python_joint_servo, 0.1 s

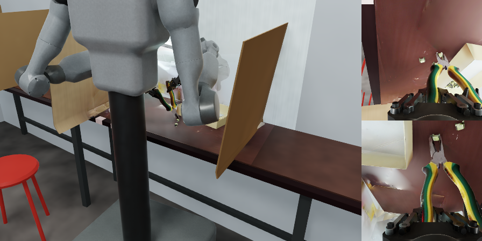R joints 113 -75 -161 119 146 30 77, 351 24 145, 23 69 -69, -97 19 -13, 22. L joints 86 -70 -28 -123 -154 -7 -72, 276 35 135, 23 -73 -64, 97 13 19, 21. Camera -869 -678 604, 81 43 -40, 47 -89 0
right.servo_j([1.965, -1.301, -2.806, 2.069, 2.541, 0.526, 1.336])
right.gripper.move(0.022)
left.servo_j([1.493, -1.227, -0.491, -2.143, -2.682, -0.125, -1.258])
left.gripper.move(0.021)

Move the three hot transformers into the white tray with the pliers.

right.servo_j([1.927, -1.292, -2.814, 2.100, 2.528, 0.484, 1.301])
right.gripper.move(0.000)
left.servo_j([1.451, -1.224, -0.481, -2.132, -2.683, -0.153, -1.288])
left.gripper.move(0.000)
